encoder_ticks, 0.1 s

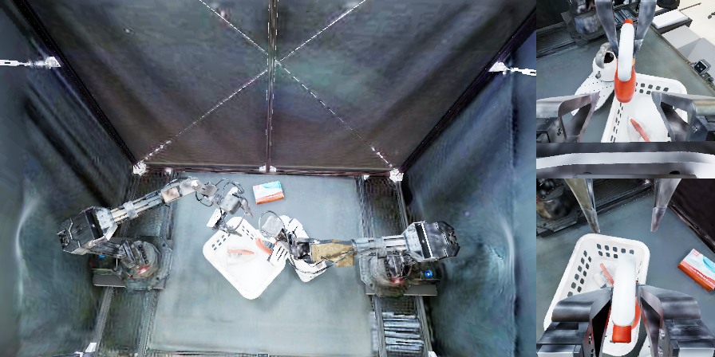R joints 5 -4 9 -32 50 49, 41 0 282, 35 61 -71, 87 -50 0, 19. L joints 34 -11 20 -52 61 79, 81 72 288, -38 -70 -60, -87 48 -1, 62. Camera -235 6 1261, 45 -1 -89, 3 -100 2
2102,1998,2147,1686,2619,2602,19,2430,1923,2274,1453,2747,2947,62

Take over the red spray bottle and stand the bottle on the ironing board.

2104,1996,2150,1687,2616,2600,0,2423,1927,2275,1453,2739,2946,62
